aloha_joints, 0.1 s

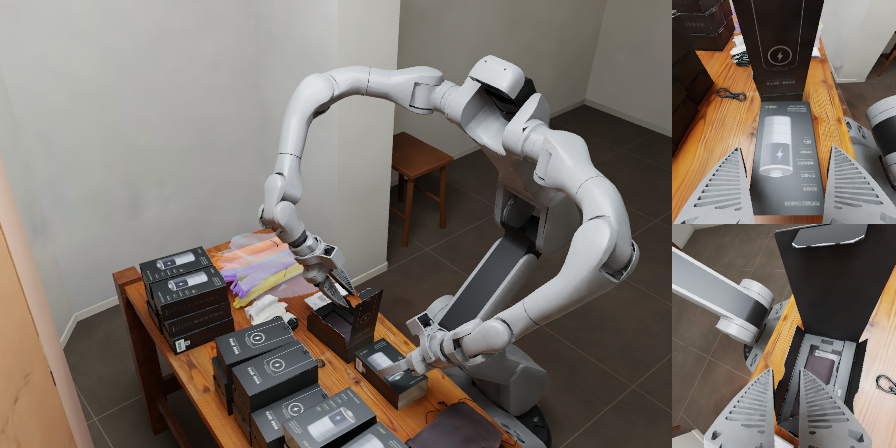R joints 52 -35 -142 -88 50 0 62, 357 -133 138, -46 26 -85, 85 41 -33, 33. L joints -48 66 149 -109 -43 -8 -24, 363 110 96, 2 -66 -75, -100 -4 0, 113. Base. Head 0 49. Camera 1180 1017 1353, -47 -68 -56, -83 56 0
[-0.831, 1.158, 2.609, -1.894, -0.758, -0.138, -0.415, 0.94, 0.904, -0.618, -2.473, -1.537, 0.865, -0.004, 1.084, 0.28, 0.000, 0.000, 0.000, 0.000, 0.858]

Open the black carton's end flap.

[-0.831, 1.158, 2.609, -1.894, -0.758, -0.138, -0.415, 0.95, 0.911, -0.560, -2.465, -1.502, 0.802, 0.041, 1.127, 0.26, 0.000, 0.000, 0.000, 0.000, 0.855]
